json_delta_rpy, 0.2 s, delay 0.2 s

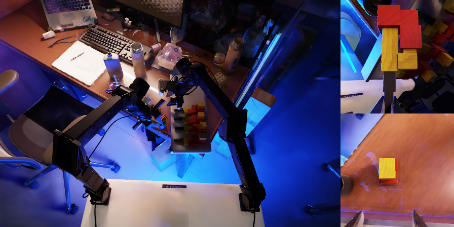R 417 46 95, -4 55 -83, 99 11 2, 46. L 267 73 140, -2 -58 -81, 53 -70 48, 8. Camera -137 27 897, 52 1 -86, 4 -100 1

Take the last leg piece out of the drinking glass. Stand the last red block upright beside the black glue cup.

{"right": {"position": {"x": 0.0, "y": 0.1, "z": -0.8}, "rotation": {"roll": 0.3, "pitch": 0.1, "yaw": 0.0}, "grip": 0.53}, "left": {"grip": 0.00}}
